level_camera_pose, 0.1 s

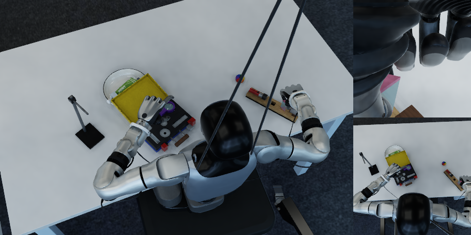R 411 1248 797, -24 97 -8, -17 4 99, 19, tips -41 77 128, -38 110 128, -32 75 77, -47 78 73, -57 80 60. L -28 1118 696, 69 62 37, 22 -66 72, 59, tips 8 63 135, 7 136 131, 14 82 77, 29 84 75, 42 84 66. Camera 1305, 0 86 51, 100 0 0
R603812449476597492483504599019t500500500i500500500m500500500r500500500l500500500 L493780424569562537522434572059t500500500i500500500m500500500r500500500l500500500

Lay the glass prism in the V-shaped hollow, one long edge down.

R601806449474596491482504598002i500501500 L496783425568563537522434572062t500501500
